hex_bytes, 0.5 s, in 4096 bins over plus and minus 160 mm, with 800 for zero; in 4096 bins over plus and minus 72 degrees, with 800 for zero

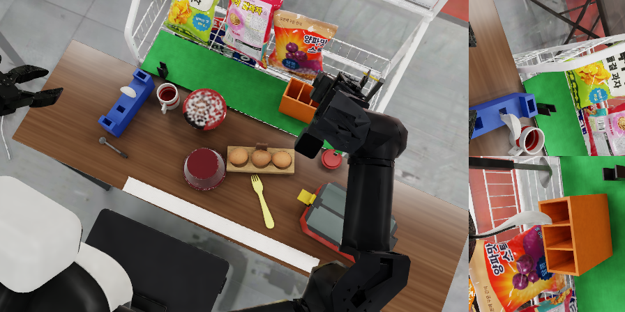R 219 954 416, 11 80 59, -90 -18 41, 4. L -427 990 424, 49 71 51, 71 0 -70, 57. Camera 1249, 0 97 24, 100 0 0

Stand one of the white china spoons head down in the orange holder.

9C075DA837F08067FFFFF8008008008008008005E8
